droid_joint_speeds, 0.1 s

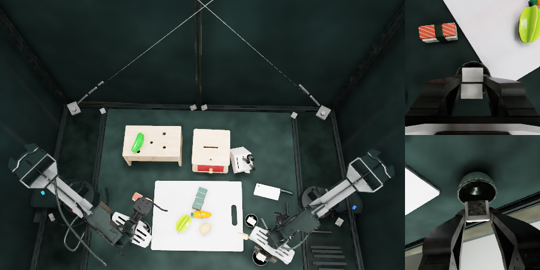R joints 33 -16 42 11 49 152, -199 -230 70, -26 18 -95, -55 -84 -1, 29. L joints -36 -11 35 19 69 -103, -115 206 95, 26 -16 -95, -52 -85 0, 30. Camera -293 -18 1300, 41 1 -91, 2 -100 0

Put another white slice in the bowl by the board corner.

[0.00, 0.00, 0.00, 0.00, 0.00, 0.00, 0.68, 0.01, 0.01, -0.01, 0.00, 0.00, 0.00, 0.68]
